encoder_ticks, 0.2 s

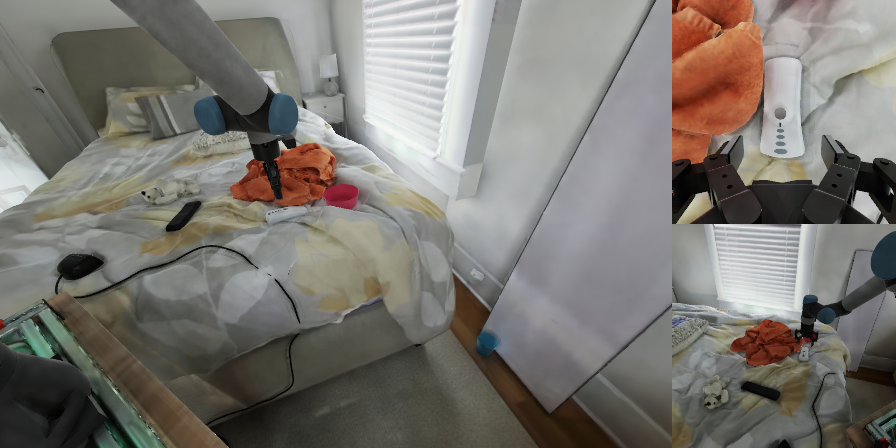R joints -175 -52 100 -137 -91 42, 609 182 88, -1 -2 -100, -60 -80 2, 69. Camera 126 -375 452, 66 48 -58, 53 -84 -8
56,1456,3184,484,1015,2523,69

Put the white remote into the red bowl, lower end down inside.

56,1490,3208,422,1025,2533,70
